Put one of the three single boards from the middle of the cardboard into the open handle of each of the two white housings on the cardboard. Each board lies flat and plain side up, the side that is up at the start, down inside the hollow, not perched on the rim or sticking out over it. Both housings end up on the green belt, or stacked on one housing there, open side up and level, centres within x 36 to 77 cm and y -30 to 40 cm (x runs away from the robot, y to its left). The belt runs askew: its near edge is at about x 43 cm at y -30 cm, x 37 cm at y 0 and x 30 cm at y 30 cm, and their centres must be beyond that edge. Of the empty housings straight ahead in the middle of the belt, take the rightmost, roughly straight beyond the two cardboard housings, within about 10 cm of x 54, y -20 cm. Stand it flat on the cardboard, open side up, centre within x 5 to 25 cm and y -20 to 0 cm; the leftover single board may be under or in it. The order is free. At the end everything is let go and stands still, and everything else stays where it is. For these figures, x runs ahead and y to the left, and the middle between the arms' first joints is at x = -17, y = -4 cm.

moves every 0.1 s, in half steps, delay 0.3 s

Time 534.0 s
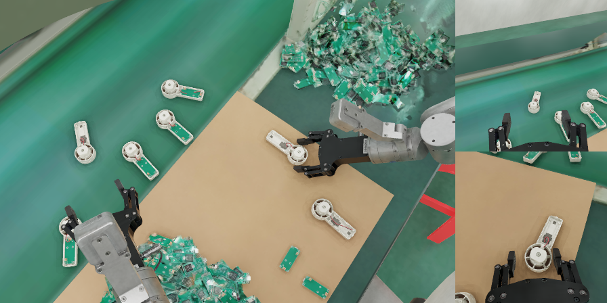C567 R538696329420558514517500599052e650604330 L452648294449524583585502552071e531642175

R494486432495510478500
R492490428492510478500
R491492427491510477500
R491492427491510477500
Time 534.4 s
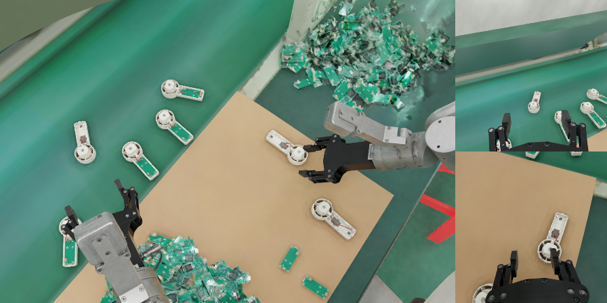C567 R539688321431570518524499597045e651601330 L452648294449524583585502552071e531642175

R491494424491510477500e450568484
R492494423490510478500e447574476
R493496418487512478500
R493496421488512477500
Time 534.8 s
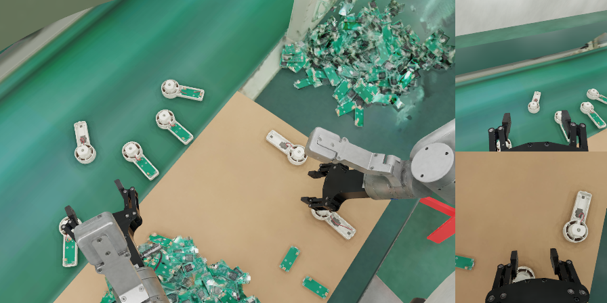C567 R540688308448583520533498594045e643610330 L452648294449524583585502552071e531642175

R489496423487512478500
R491496424487512478500
R482488453495508481500
R481486460497508479500e317398537
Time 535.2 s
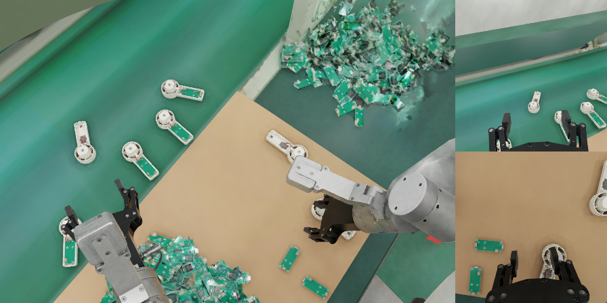C567 R541688295464592518540498591045e633623325 L452648294449524583585502552071e531642175

R477486459497506485500e367436503
R481490460496506486500
R491496461495506488500
R491496477497502495500
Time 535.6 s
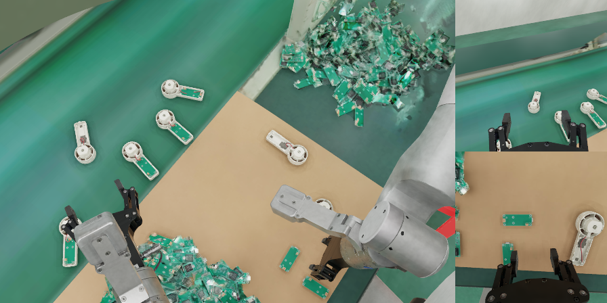C567 R542689277486599508550500586045e597607337 L452648294449524583585502552071e531642175

R493498484495502496500
R495500481495504493500
R495502478495504493500e474494491
R494500482497502497500e478494492
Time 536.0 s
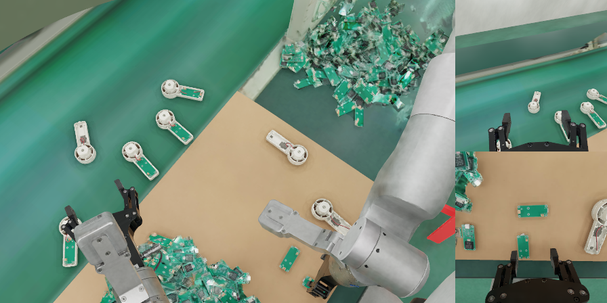C567 R542689271494600505553499585045e585605335 L452648294449524583585502552071e531642175

R496500489498502496500
R498500490
R495506493
R498510493498502499500
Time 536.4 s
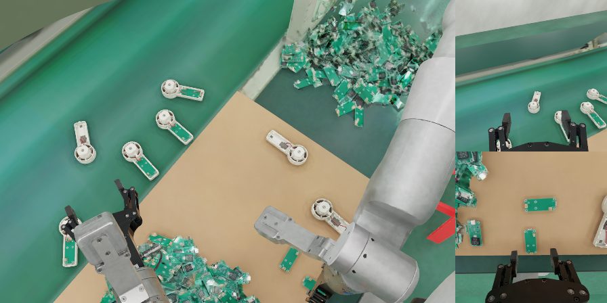C567 R542689267498600502555499583045e582605333 L452648294449524583585502552071e531642175

R500510494
R498506496
hold
hold
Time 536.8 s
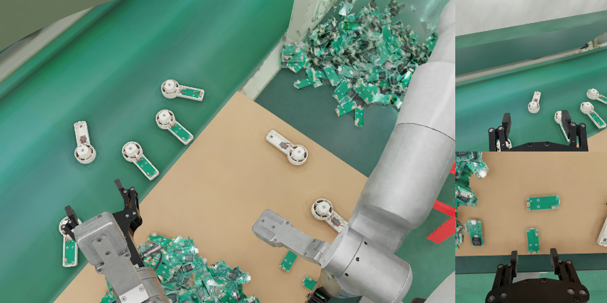C567 R541690265500600501556499583045e581606332 L452648294449524583585502552071e531642175

hold
R502508501497498500481
R503514503497496500481
R505528504500498500487
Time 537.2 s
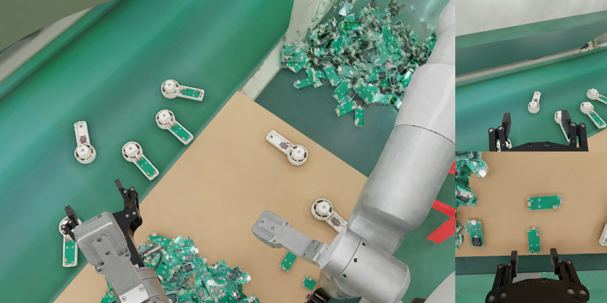C567 R541691265500600501556499583045e581606332 L452648294449524583585502552071e531642175

R502538501
R503540500
R503536500
R503524500
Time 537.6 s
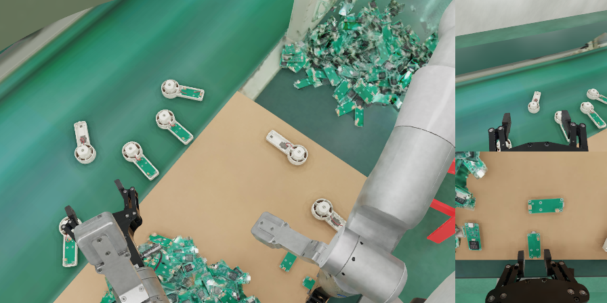C567 R541695265500600500555500584027e582607332 L452648294449524583585502552071e531642175

R501516498
R498508499e507514495
R501504498e508512496
R501500498498500499485
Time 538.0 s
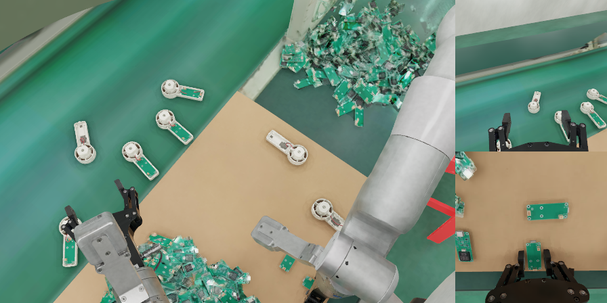C567 R542701266500600500555500584026e582610330 L452648294449524583585502552071e531642175

R500500500498500499485
R499500502500500500490
R499500502500500500493
R499500502500500500493
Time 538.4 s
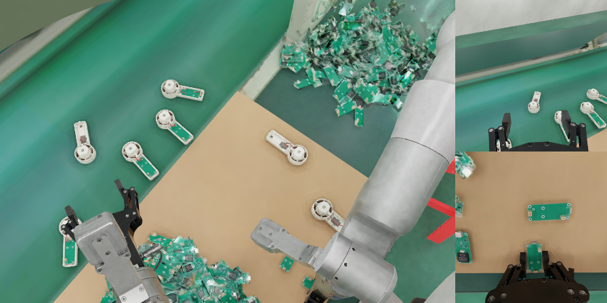C567 R542702265500600500554500584020e583611330 L452648294449524583585502552071e531642175

R499498502500500500494
R499490502500500500504
R497482500500500500490
R496462502
R495446503502502501504
R493450505
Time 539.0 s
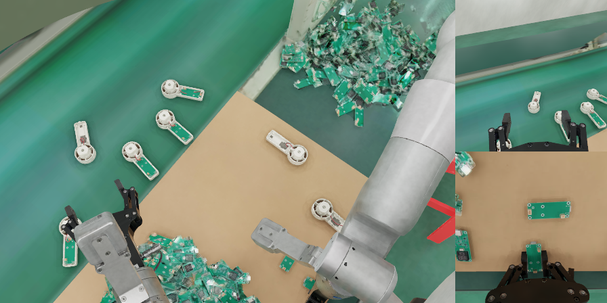C567 R542701265501600499554500584018e583611330 L452648294449524583585502552071e531642175

R495458503
R495476503
R495492503
R497498503
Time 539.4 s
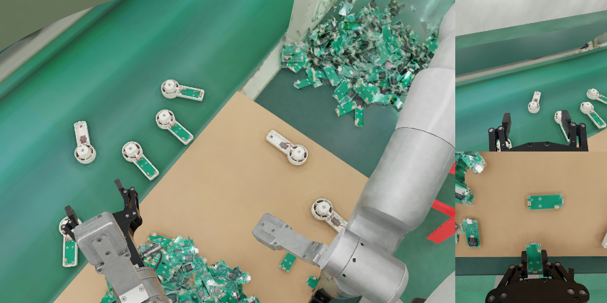C567 R542693265501600500555500584018e583608331 L452648294449524583585502552071e531642175

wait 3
R499498502499500502490
hold
R497500500500500500504
hold
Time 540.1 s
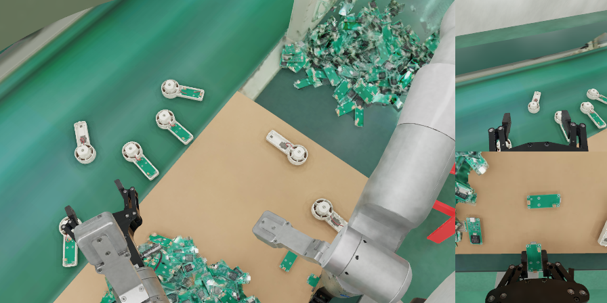C567 R542690265501600500555500584018e583607332 L452648294449524583585502552071e531642175

R498498499500498500490
hold
R500500500500500500504
R505500512500502500500
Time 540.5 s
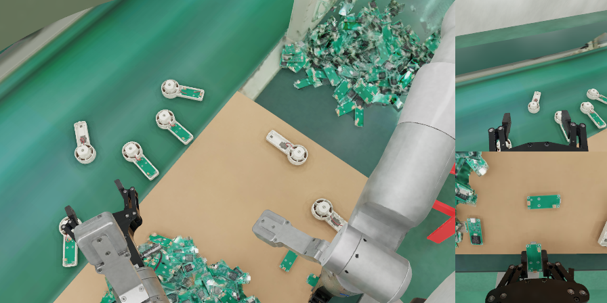C567 R542690265500600500555500584018e583607332 L452648294449524583585502552071e531642175

R513500524500506500490
R524498546500510500490
R531498560500512500504
R534500568501512498500
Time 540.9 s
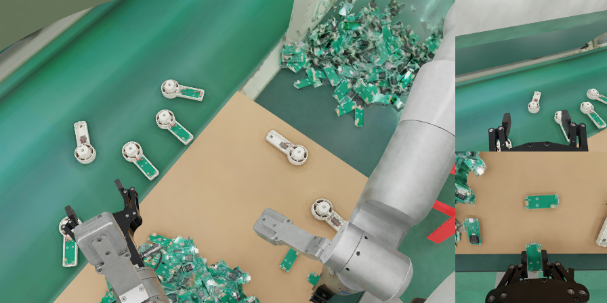C567 R543690267500600500555500583018e585606333 L452648294449524583585502552071e531642175

R536502566501512498490
R532500561500512500490
R529500553500510500504
R524500543501508498500
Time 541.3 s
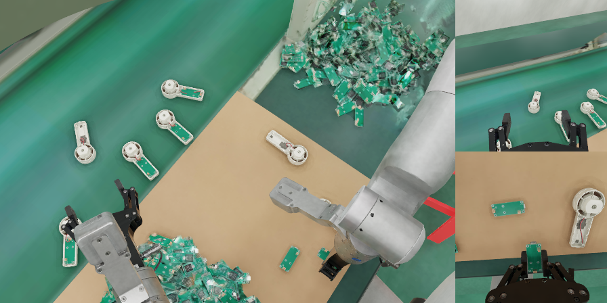C567 R547690276500600499561500579018e594603339 L452648294449524583585502552071e531642175

R513500524501504498490
R510502519500502500490
R513504519500504500504
R513504522
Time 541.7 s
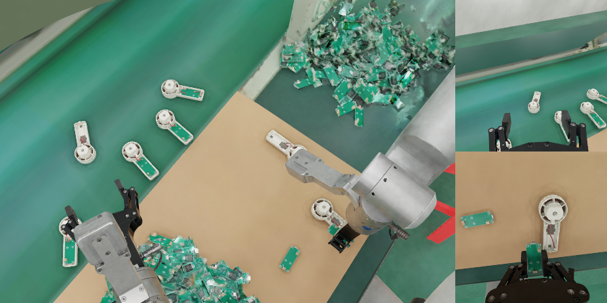C567 R553690287500600500567500574018e606599343 L452648294449524583585502552071e531642175

R510502516500502500490
R508502515
R508502512500502500504
R506508508
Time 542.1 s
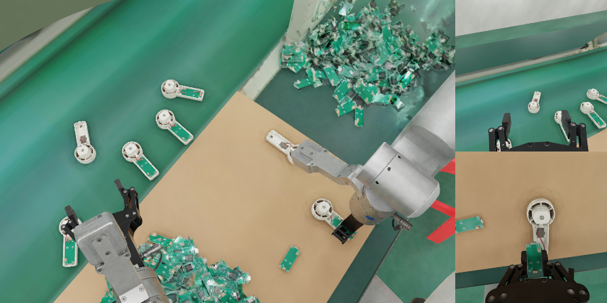C567 R555690291500600500568500573018e610597343 L452648294449524583585502552071e531642175

R505512504500502500490
R506512502
R506508500498500499504
R503504500
